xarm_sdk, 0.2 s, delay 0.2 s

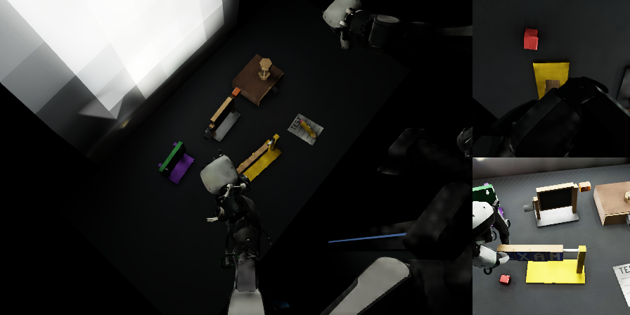R 410 -369 191, 9 18 -98, 89 -46 0, 30, tips -48 -100 66, -48 -44 71, -30 -74 2, -42 -74 -12, -52 -71 -29. L 384 150 110, -7 -56 -83, 99 -13 1, 14, tips 12 -89 76, 12 -48 77, 18 -73 14, 36 -72 6, 55 -70 -2. Camera 239 317 1011, 19 -21 -96, -76 -65 0
right.set_servo_cartesian([409.8, -369.4, 190.9, 179.9, -11.8, 62.9])
right.set_gripper_position(269)
right.move_thumb(-48.0, -99.7, 65.9)
right.move_index(-48.1, -43.9, 70.7)
right.move_middle(-29.9, -74.4, 2.2)
right.move_ring(-41.6, -73.6, -11.5)
right.move_little(-52.2, -71.3, -29.4)
left.set_servo_cartesian([383.8, 149.8, 110.3, 179.5, 34.1, 82.2])
left.set_gripper_position(122)
left.move_thumb(11.7, -89.2, 75.7)
left.move_index(11.8, -47.8, 76.7)
left.move_middle(18.4, -73.0, 14.5)
left.move_ring(36.4, -72.3, 5.6)
left.move_little(55.3, -70.4, -1.8)

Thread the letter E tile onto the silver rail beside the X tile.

right.set_servo_cartesian([409.7, -369.1, 190.7, 180.0, -11.8, 62.9])
right.set_gripper_position(316)
right.move_thumb(-48.0, -99.3, 65.9)
right.move_index(-48.1, -44.4, 70.5)
left.set_servo_cartesian([381.9, 135.3, 110.2, 179.7, 35.0, 82.2])
left.set_gripper_position(0)
left.move_thumb(11.7, -89.4, 75.7)
